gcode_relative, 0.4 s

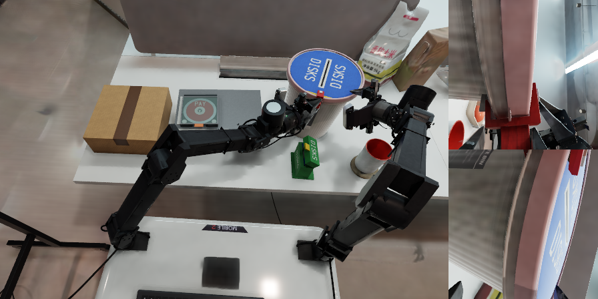R 407 -374 252, 76 47 -45, 40 21 89, 57. L 388 -263 251, 58 -81 1, 0 1 100, 35. Camera -186 -9 864, 54 3 -84, 6 -100 1

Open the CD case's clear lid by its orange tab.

T1 G91 G1 X-42.6 Y11.9 Z10.9 A3.5 B4.3 C-3.2 S57.7
T2 G91 G1 X-17.0 Y57.4 Z-6.5 A4.9 B-3.6 C-2.2 S35.5
